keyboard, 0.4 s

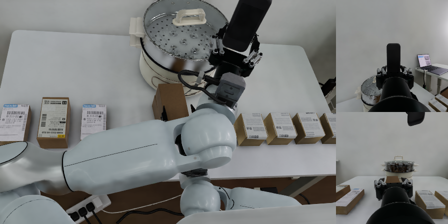R 151 760 515, -15 11 98, 99 0 15, 82. L 242 477 541, 33 0 95, 95 0 -33, 62. Camera 915, 13 83 54, 99 -16 0

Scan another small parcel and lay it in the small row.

R> f9 L> x41
